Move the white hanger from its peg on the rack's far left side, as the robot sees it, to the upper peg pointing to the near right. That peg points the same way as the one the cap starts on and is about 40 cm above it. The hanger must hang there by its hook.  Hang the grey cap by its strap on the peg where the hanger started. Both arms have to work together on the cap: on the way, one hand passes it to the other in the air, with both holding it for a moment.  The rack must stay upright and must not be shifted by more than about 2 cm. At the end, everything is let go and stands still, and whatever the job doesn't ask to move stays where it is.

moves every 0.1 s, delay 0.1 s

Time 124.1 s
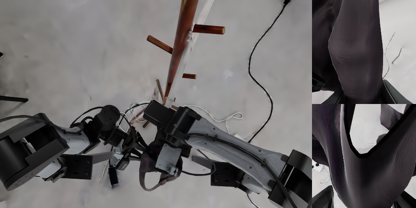C580 R507693247487594469405497531063 L492697241583524449445548432035

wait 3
R502488503
R503475507
R502466513500501502500
R500464518502501504500
R512483518502505499500 L492505511498496500500
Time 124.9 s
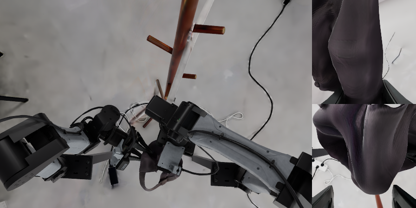C580 R510686248489594467406500533063 L492697241583524449445548432035

R522501518502508495500 L484510523496491500500
R529512516502509491500 L478513529495488501500
R538519511501510487500 L475513528494487500500
R543521509500511485500 L475510527495487499500
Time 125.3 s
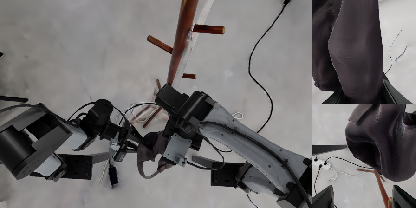C580 R517685254490595470409504542063 L486701251589523461455543422035

R542519507500511486500 L477510523495489499500
R543518505500512486500 L478506523496489498500
R545518502500513485500 L478505524496488497500
R542517501500512486500 L480503521497489496500
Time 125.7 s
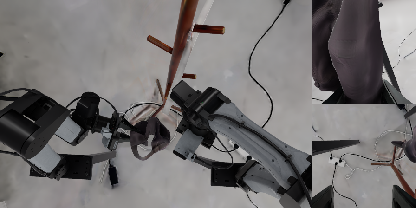C580 R530690255498595470416515552063 L479704261595521476469538413035

R529512500500508489500 L479503523495487497500
R516507500500504493500 L478502527494485497500
R509504499500502496500 L482501522494488498500
R507504498499502497500 L485500523492487499500
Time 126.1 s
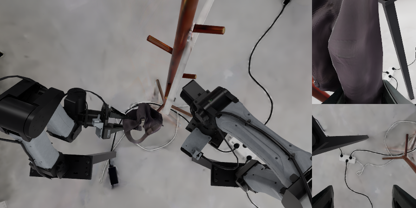C580 R536692256503596471420520557063 L473705272598519492485537408035

R507504498499502497500 L486497529493485499500
R507504498499502497500 L488498526493487499500
R505503498499501497500 L489498531491484500500
R503502499 L490495538492481501500
